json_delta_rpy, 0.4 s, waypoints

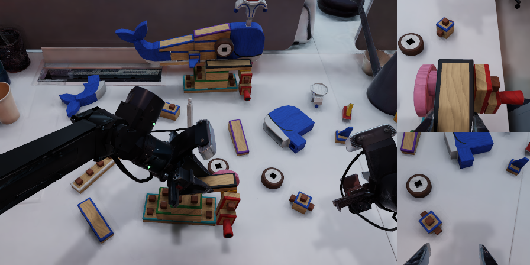R 348 -289 172, 68 13 -73, 30 -95 11, 40. L 352 -15 151, -4 -79 -61, -99 -5 14, 31. Camera 6 2 707, 64 0 -77, 1 -100 1

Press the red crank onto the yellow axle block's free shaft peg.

{"right": {"position": {"x": -3.4, "y": -25.3, "z": -2.5}, "rotation": {"roll": 2.7, "pitch": 5.7, "yaw": -6.8}}, "left": {"position": {"x": -2.6, "y": -2.1, "z": -18.2}, "rotation": {"roll": 5.5, "pitch": -6.6, "yaw": -5.2}, "grip": 0.20}}
